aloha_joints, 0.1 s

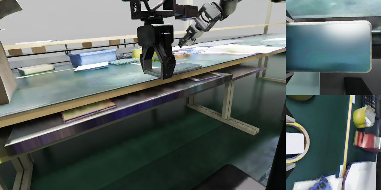R joints -55 -70 94 -115 -87 3 -39, 445 -256 64, 70 11 -70, 15 -99 -1, 70. L joints -57 56 -106 -146 87 81 48, 89 191 31, 1 0 -100, -100 -1 -1, 78. Camera -246 418 126, 82 -44 -35, -50 -86 -9
[-1.001, 0.977, -1.855, -2.551, 1.519, 1.417, 0.839, 0.73, -0.955, -1.221, 1.648, -2.014, -1.525, 0.053, -0.676, 0.65]

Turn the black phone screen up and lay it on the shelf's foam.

[-1.075, 0.953, -1.968, -2.538, 1.504, 1.351, 0.835, 0.35, -0.947, -1.203, 1.651, -1.989, -1.521, 0.043, -0.666, 0.65]
